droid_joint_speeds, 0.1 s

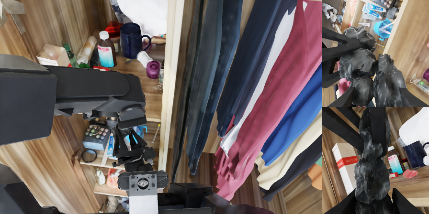R joints -30 -1 81 -128 12 -69 29, 304 60 435, 84 30 45, 47 -82 -34, 37. L joints -12 -176 42 118 -50 7 47, 314 41 494, 42 8 -90, 88 22 43, 41. Camera -85 -9 977, 66 -6 -75, -5 -100 3

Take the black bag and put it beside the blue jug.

[-0.01, 0.03, 0.00, -0.01, 0.02, 0.03, 0.05, 1.00, 0.00, 0.00, 0.00, 0.00, 0.00, 0.01, 0.00, 1.00]
